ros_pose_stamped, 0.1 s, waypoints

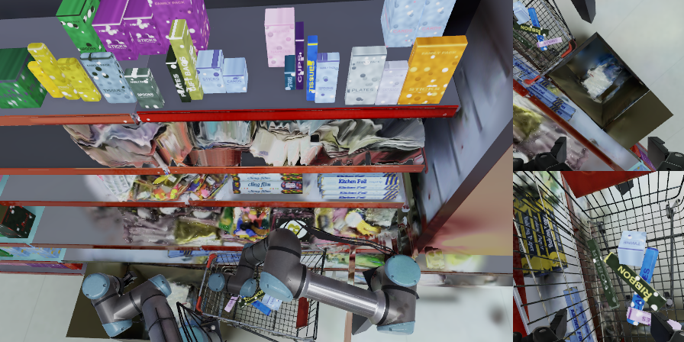R 288 182 -316, 16 -31 -94, -77 56 -31, 87. L 272 603 155, 24 11 -96, -43 90 0, 87. Camera -240 79 1556, 51 -6 -86, -29 -95 -10
right_pose: {position: {x: 0.2878, y: 0.1816, z: -0.3159}, orientation: {x: -0.437, y: 0.882, z: -0.176, w: 0.004}}
right_gripper: {position: 0.0874}
left_pose: {position: {x: 0.2717, y: 0.6034, z: 0.1546}, orientation: {x: -0.217, y: 0.967, z: 0.028, w: 0.129}}
left_gripper: {position: 0.0867}

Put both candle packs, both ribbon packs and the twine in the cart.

right_pose: {position: {x: 0.2994, y: 0.2010, z: -0.2405}, orientation: {x: -0.436, y: 0.883, z: -0.175, w: 0.012}}
right_gripper: {position: 0.0876}
left_pose: {position: {x: 0.2717, y: 0.6033, z: 0.1545}, orientation: {x: -0.218, y: 0.967, z: 0.029, w: 0.130}}
left_gripper: {position: 0.0869}
